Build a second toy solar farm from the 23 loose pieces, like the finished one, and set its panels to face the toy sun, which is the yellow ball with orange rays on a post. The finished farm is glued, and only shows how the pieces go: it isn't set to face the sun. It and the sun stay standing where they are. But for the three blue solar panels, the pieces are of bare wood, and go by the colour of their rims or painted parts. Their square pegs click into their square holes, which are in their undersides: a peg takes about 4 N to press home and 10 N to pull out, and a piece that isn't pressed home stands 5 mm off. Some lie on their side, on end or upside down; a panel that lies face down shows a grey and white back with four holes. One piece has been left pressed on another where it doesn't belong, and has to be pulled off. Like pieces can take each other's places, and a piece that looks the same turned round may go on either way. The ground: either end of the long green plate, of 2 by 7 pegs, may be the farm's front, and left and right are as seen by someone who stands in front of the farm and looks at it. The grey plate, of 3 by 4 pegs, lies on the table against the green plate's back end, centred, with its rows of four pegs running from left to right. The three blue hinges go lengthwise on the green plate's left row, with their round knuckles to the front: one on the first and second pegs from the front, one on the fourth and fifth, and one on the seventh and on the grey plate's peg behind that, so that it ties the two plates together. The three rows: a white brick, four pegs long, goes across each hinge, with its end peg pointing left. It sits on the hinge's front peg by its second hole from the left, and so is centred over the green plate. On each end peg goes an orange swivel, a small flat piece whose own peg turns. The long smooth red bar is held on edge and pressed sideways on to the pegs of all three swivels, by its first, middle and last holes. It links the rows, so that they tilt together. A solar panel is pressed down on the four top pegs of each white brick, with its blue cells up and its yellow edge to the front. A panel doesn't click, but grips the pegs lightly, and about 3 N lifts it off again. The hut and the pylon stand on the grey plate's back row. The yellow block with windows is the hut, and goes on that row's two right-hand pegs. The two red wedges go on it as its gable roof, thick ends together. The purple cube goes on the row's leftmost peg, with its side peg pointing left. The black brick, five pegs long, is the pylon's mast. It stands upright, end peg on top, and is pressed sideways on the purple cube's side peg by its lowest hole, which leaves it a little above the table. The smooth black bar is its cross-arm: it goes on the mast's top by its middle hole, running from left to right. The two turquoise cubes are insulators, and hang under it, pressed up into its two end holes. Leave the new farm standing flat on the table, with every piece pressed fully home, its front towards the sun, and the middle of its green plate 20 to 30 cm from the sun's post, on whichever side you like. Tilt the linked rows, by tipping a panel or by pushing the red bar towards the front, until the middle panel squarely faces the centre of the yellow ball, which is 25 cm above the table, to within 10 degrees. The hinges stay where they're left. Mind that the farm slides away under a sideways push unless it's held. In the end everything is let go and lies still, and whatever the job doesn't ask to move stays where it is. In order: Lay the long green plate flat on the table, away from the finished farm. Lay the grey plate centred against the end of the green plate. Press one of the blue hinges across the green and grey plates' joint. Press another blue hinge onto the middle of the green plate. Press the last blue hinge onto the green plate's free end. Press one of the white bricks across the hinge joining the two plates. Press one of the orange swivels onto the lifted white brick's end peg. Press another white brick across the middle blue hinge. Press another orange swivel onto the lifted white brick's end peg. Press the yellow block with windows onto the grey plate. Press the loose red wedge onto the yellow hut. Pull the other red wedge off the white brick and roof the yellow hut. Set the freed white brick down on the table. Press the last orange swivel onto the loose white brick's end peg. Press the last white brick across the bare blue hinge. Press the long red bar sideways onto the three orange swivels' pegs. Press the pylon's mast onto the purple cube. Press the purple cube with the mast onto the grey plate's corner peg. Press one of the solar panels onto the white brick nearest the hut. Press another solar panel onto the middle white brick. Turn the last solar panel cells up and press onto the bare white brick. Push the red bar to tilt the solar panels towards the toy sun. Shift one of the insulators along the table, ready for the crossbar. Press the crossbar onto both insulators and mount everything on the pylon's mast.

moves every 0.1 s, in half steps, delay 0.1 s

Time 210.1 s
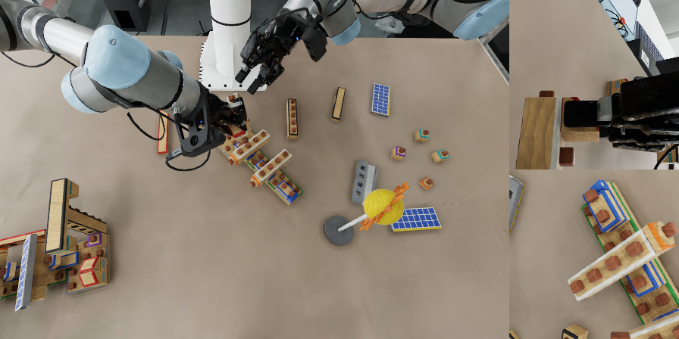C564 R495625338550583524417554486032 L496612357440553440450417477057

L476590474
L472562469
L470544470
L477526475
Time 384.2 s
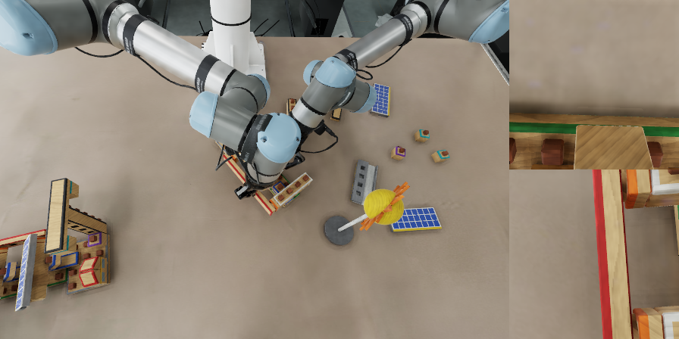C564 R506663312494600506581501558017 L517662331463586466567500426032

R499498494
R500498496
R500498496
R500498496
R500496496
R498496496
R498496496
R498496496
R502498499
R505498502
R505498502
R505498502
R505498502500502500514
R505498502500502500511
R505498502500502500511
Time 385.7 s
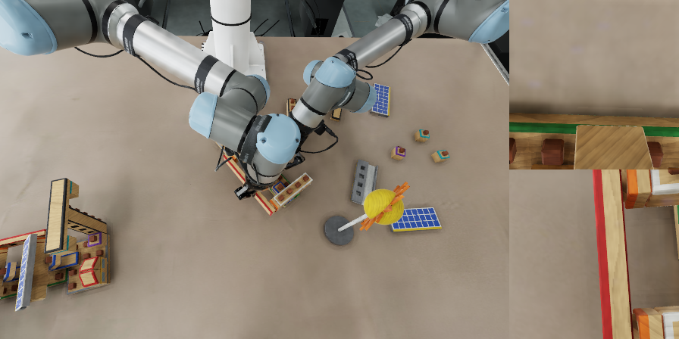C564 R506663312494600506582501558017 L517662331463586466567500426032

R504498503499502498511
R504478500499500498509
R506458499
R505438497
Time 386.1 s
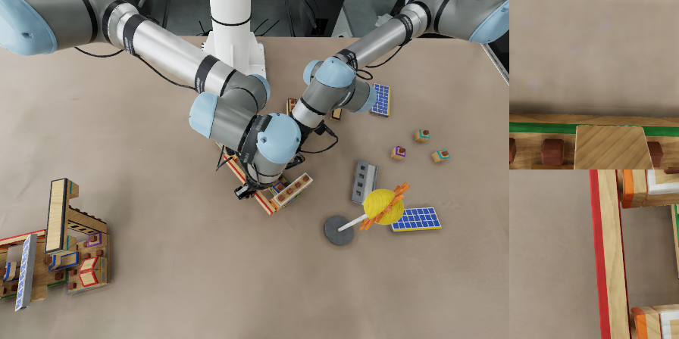C564 R506663312494600506582501557028 L518662331463586466567500426032

R503426496
R503430496
R503438496
R501458497
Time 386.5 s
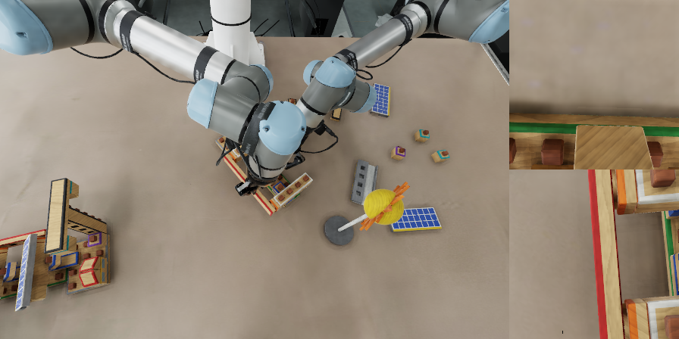C564 R507655312495600506582501557027 L518662331463586466567500426032

R501472497 L501500502500498500490
R502484499 L501500502500494500490
R502490499 L501500502500492500490
R503492501 L501500502500490500490
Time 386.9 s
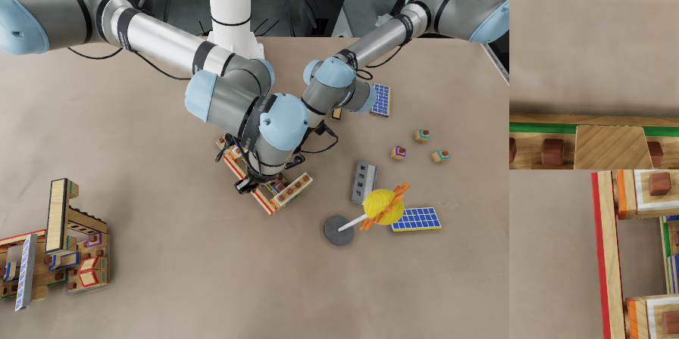C564 R506651311494600506582501557027 L518662331463586466568500427032

R503494501 L499500503500488500490
R503496501 L499500503500488500490
L499500503500488500490
L499500503500488500490
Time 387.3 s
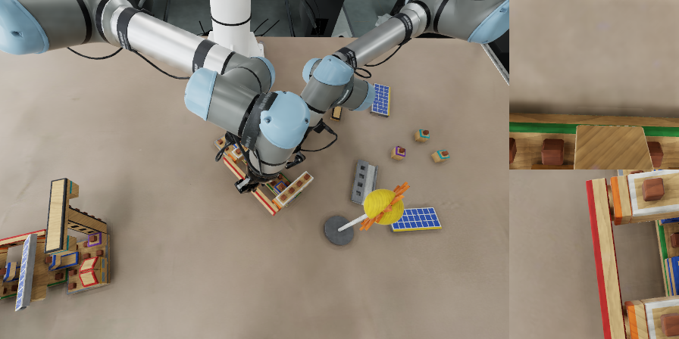C564 R507651311495600506582501557027 L518662331465586464571500430032

L499500503500490500490
L499500503500494500490
hold
hold
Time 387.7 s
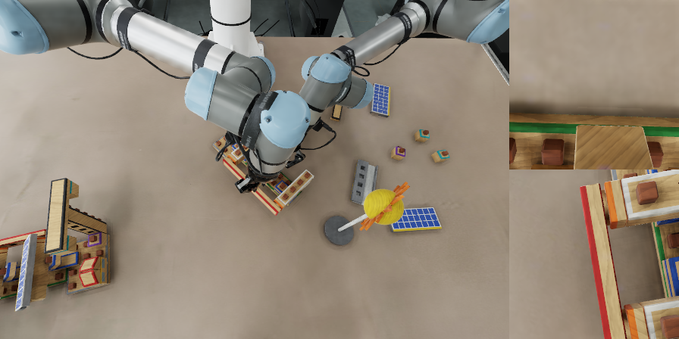C564 R507650311495600506582501557027 L518662331466586463574500433032

hold
hold
hold
L498500501500500500514
L498500501500500500511
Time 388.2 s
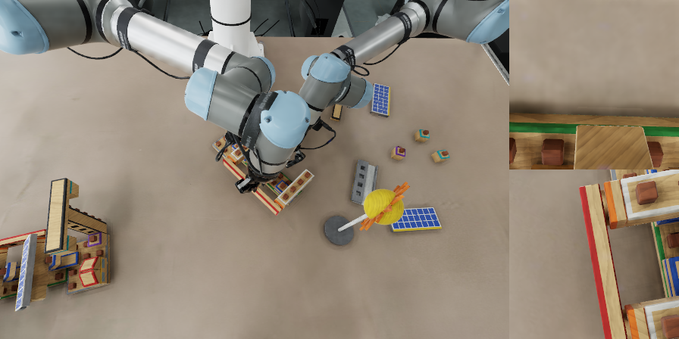C564 R507650311495600506582501557027 L518662331467586462575500433032

L498500501500500500511
L498500501500500500511
L507480510500500500508
L517458516
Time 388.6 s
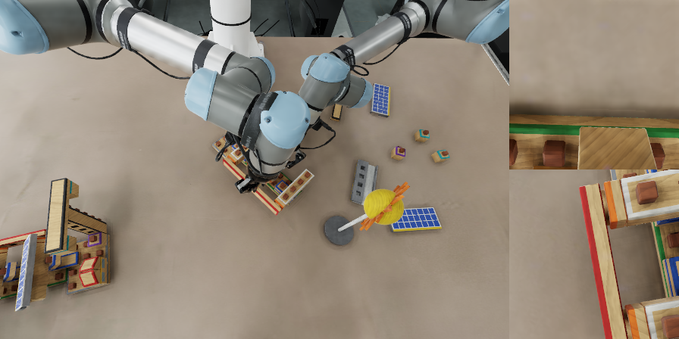C564 R507651311495600506582501557027 L518663331467587463575500433043

L534428530498514490507
L552404539495526480507
L594396548491558458507
L630396555489584439507
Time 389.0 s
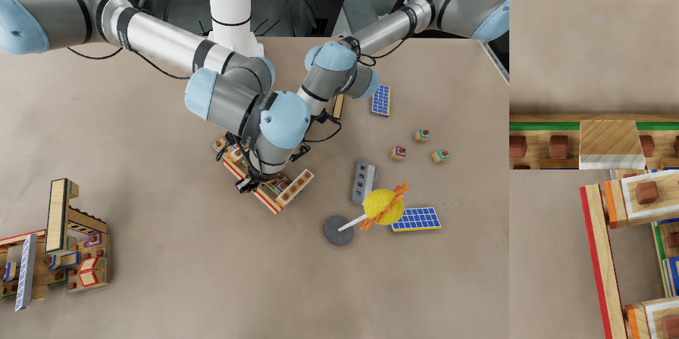C564 R507651311495600506582501557027 L521656335468587463571497430046

R511486515500490504523 L669408561490610427500
R523470529501482506523 L697422564493626419500
R550452567502452508523 L720438566500638420500
R574436600507426510523 L733450566506644424500
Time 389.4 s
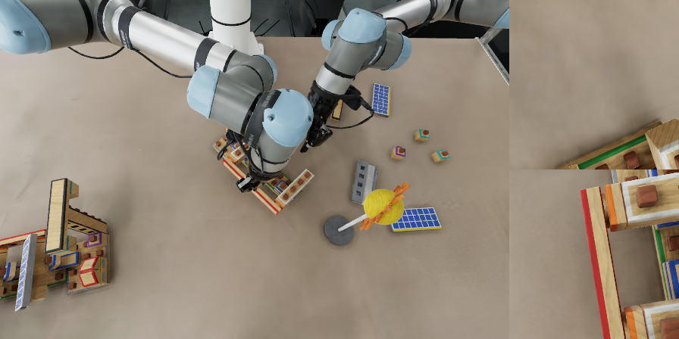C564 R507649313493600506580502560031 L539645342480593470534478409050

R591436634512394507515 L741462564514648431500
R602440658520370504500 L750470565521652437500
R601452671523354498500 L755480565529656444500
R600462676528344493500 L761488564535658452500
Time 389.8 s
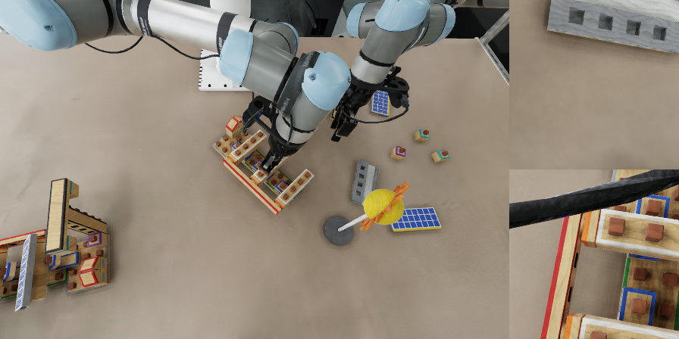C564 R517643327488599506551501586050 L565640349494598481475480405050

R591474676532340487500 L765496562542660462500
R584484672533340482500 L766504561547662469500
R577494665534340477500 L767516559550662480500
R570502661534340473500 L766524557555664489500
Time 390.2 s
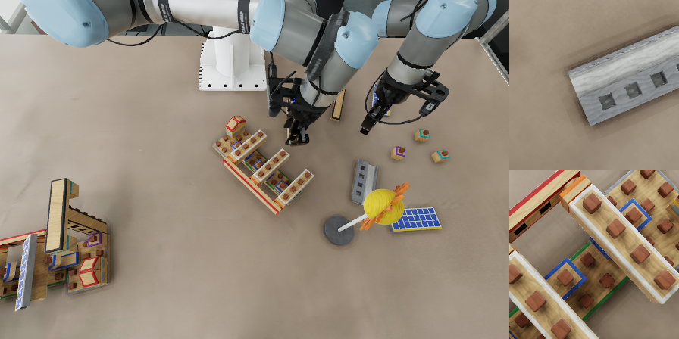C564 R528639347486598510488488599050 L590640354504600493428498431050

R562514652533342467500 L755540551555658500500
R555524644530344461500 L741550545556652506500
R544538625528356460500 L710562535553640514500
R533550611525366459500 L681572527549626519500
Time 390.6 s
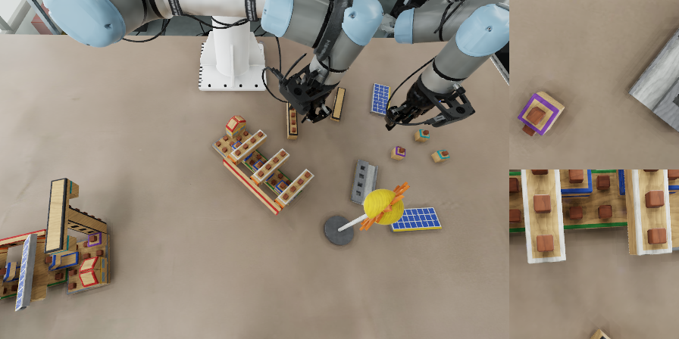C564 R536640366490598516429482568050 L613643359509599508404510475050

R523558586521386461500 L638572516541604520500
R516564566519402465500 L601568507534582519500
R508562545515426471500 L563550503522554514500
R502558528510444475500 L535532499513532509500
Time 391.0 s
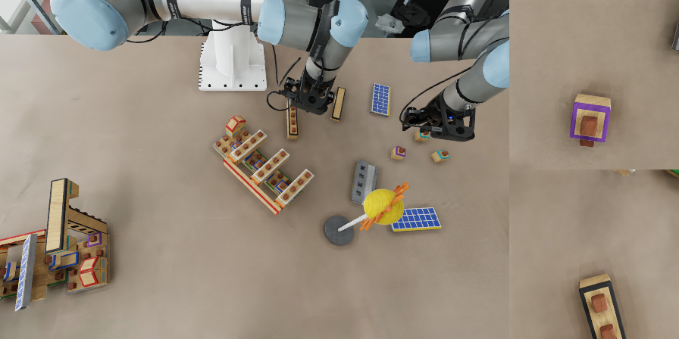C564 R540647377496597522403491524050 L630650361508597521402504519050

R499544516507464483500 L519516498507516506500
R497530508504478489500 L510508498504508503500
R498518505504488494500 L505504497
R497512504501494497500 L503502496
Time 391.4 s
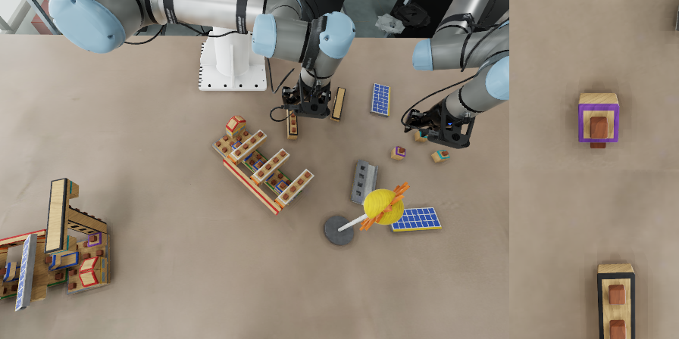C564 R540652379500597525400499506050 L633653361508597525404500529050

R497508504
R498506501
R498504501
hold
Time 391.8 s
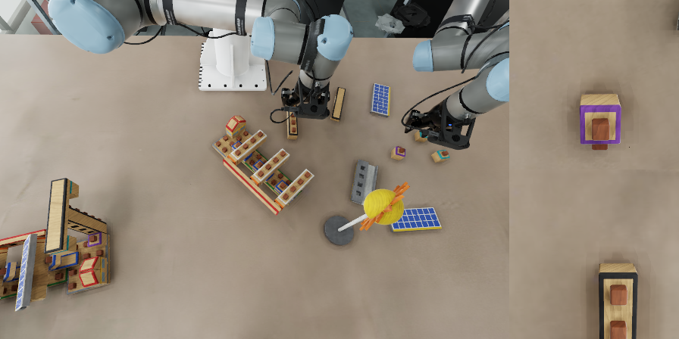C564 R540653380501597526400500504050 L633654361508597525405500530050

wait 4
R499514489 L495512489
R499530479 L491526477
R498556459 L486548458
R498576439 L481568442
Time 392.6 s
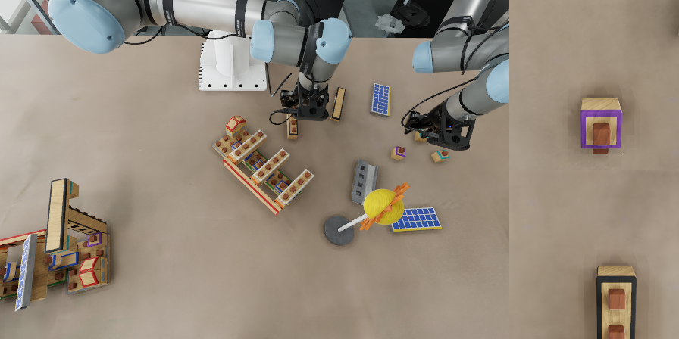C564 R540655379500597526400499504050 L633655360508597525404500529050

R498588441 L483580446
R499594447 L485586454
R501588469 L490584474
R502582486 L496580491
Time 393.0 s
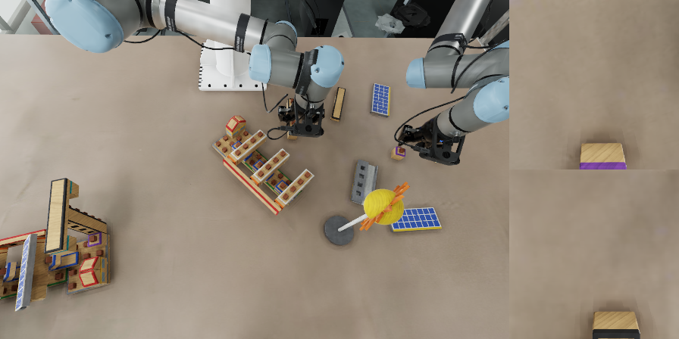C564 R539666373500597526400499504050 L631663354508597525404500529050

R503566496 L499568503
R504552505 L502556508
R503534507 L502538508
R505520506 L501524506
